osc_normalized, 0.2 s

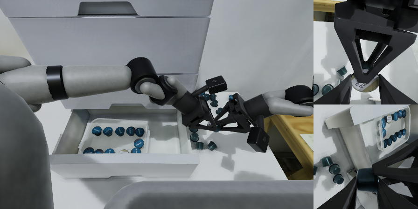R 337 -121 222, 10 66 -75, 20 72 66, 25. L 339 -100 227, -18 -77 -61, -98 8 18, 36. Base. Camera 64 61 589, 70 0 -72, 0 -100 0

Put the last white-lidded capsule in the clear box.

[-0.001, 0.002, 0.002, 0.000, 0.000, 0.000, 0.50, 0.000, 0.000, 0.000, -0.001, 0.006, 0.002, 0.31, 0.000, 0.000, 0.000]
